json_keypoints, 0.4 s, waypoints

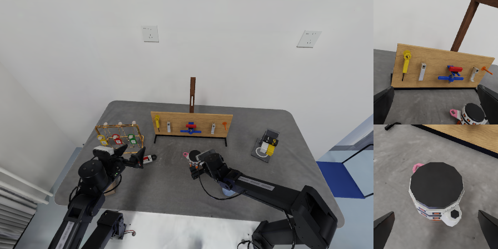R 302 -46 111, 65 40 -65, 53 -85 0, 90. L 240 230 306, 93 -33 -17, -27 -91 31, 90. Camera -101 2 845, 67 4 -75, 7 -100 1
{"right": {"points": [224.9, -94.7, 188.5, 273.2, 0.6, 110.9, 331.5, -93.1, 110.6]}, "left": {"points": [128.4, 269.3, 327.3, 225.0, 179.3, 323.7, 254.4, 280.0, 289.2]}}

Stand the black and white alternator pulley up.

{"right": {"points": [264.4, -70.8, 154.0, 314.0, 24.4, 77.1, 371.3, -69.9, 76.4]}}
